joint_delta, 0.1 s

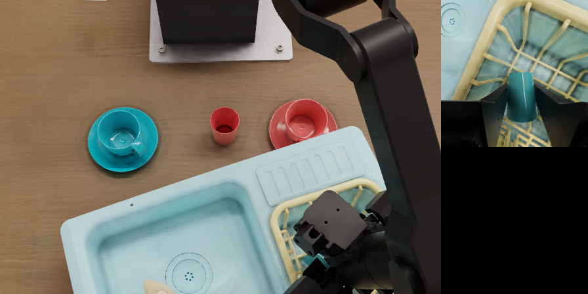R joints 23 154 122 -71 12 161, 422 141 70, -13 -28 -95, -69 71 -12, 31. Camera 539 11 787, -36 1 -93, 2 100 0

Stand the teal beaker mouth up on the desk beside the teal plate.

R504464460521501505469
